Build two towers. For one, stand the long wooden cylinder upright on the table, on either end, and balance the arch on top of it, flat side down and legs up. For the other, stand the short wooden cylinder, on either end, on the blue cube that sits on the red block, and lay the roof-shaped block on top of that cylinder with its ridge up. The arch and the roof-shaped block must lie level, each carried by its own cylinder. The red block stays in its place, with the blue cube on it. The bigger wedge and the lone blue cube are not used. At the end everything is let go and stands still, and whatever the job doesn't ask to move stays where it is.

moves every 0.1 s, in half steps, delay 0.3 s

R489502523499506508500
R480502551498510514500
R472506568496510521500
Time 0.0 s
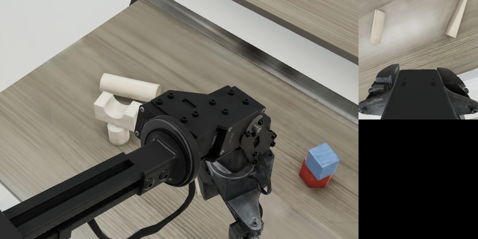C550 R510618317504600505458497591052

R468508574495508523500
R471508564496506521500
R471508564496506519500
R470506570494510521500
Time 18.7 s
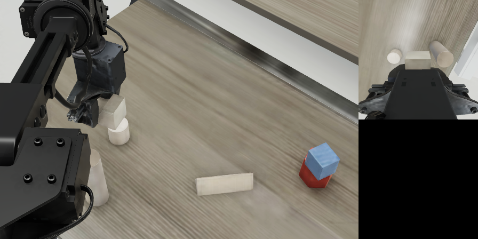C550 R473618351500600499540501592029

R489502473508498499500
R492506485
R495508495
R496510498500500498500
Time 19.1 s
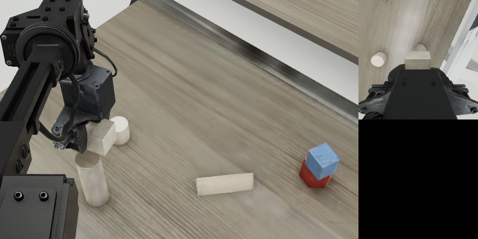C550 R471619342500600499540501592029

R496510498
R496514498
R496516498
R496512498
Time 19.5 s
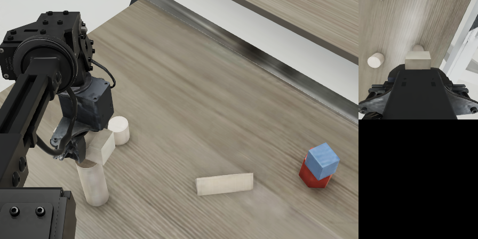C550 R471620341500600501540500592029

R496506498
R496502498
R496502498
R496502498
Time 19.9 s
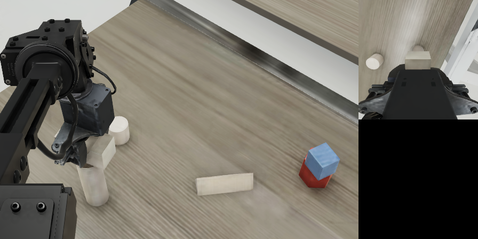C550 R471622341500600501540499592029

hold
hold
hold
hold
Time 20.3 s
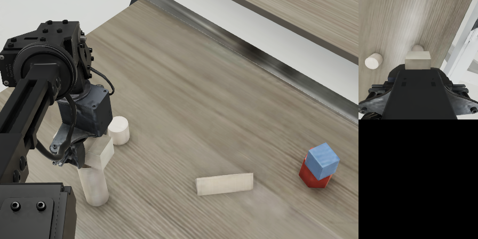C550 R470623341500600501540499592029

R500506502
R500512502
R498512500
R498512500
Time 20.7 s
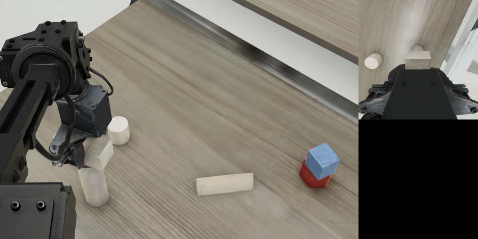C550 R470623341500600501540499592029

R498510500
R500508500
R500504500498500500519
R500504500498500500519
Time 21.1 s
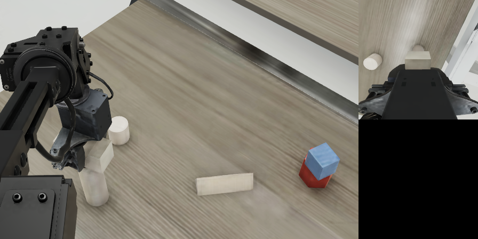C550 R470625342500600501540499592029

R500504498498500500512
hold
hold
hold
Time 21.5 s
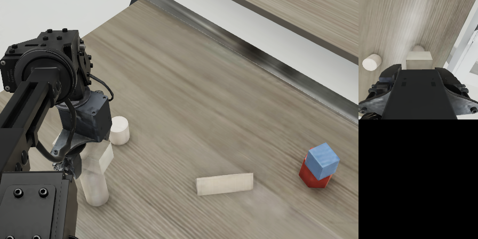C550 R470626342500600501540499592047

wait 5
R502464502502500500505
R500430504504500500505
R506404517502500500500
R512392531
R516444550
R517498562
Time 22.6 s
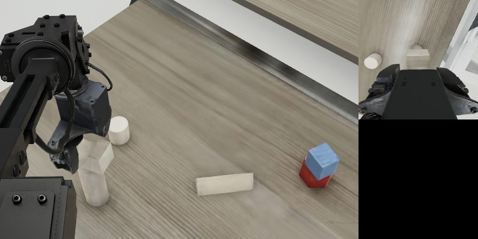C550 R470619342500600498540502592051

R522528568500502502500
R517516542
R514528535
R515542541
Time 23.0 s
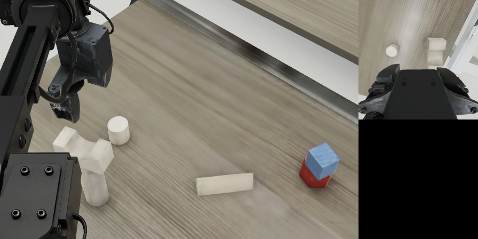C550 R471610351500600500538500592051

R517556546
R514536531
R511540525
R511546529
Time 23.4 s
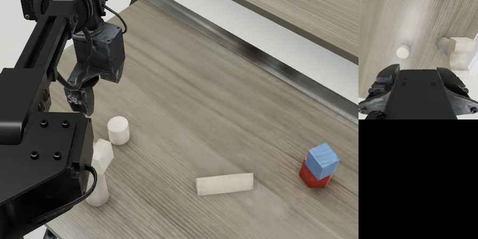C550 R473618359500600500539499592051

R513552527
R513544523
R510534513500502500500
R509528507
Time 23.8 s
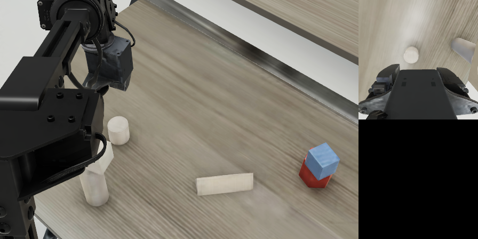C550 R475627364500600501539499592051

R509522505500500502500
R508518503
R508516501
R506514499
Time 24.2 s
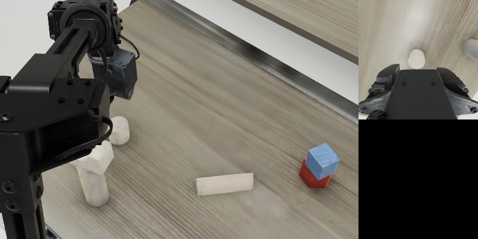C550 R475634367500600501539499592051

R508514501500502500500
R508516501
R506512501
R506506499
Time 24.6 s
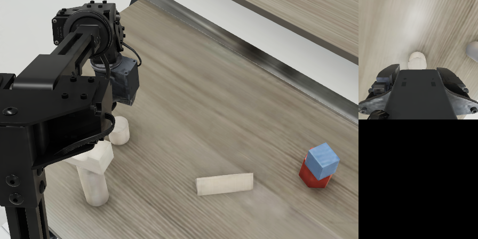C550 R475637367500600500538500592051

R506500501
R506500501
R506500501
R506500501
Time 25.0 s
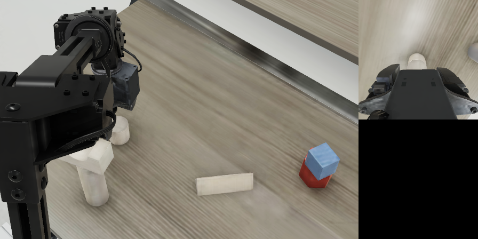C550 R475639367500600500538500592051

R506498501
R504498502
hold
hold
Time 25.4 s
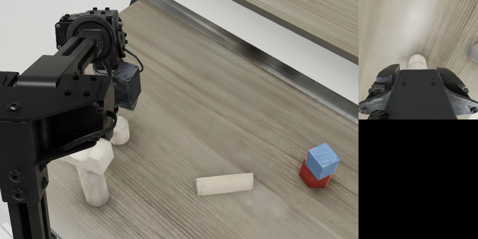C550 R476639367500600500539500592051

hold
R500508500
R498516500500502502500
R498520498
R500520498
R498518500
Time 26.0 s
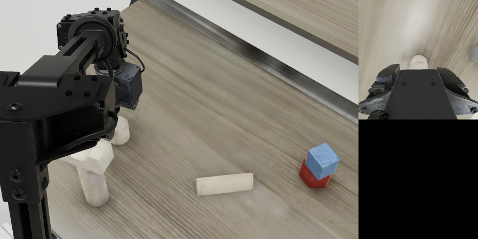C550 R476640367500600501539499592051

R498516500498502502494
R498518498498502502494
R498518498498502500493
R498512496
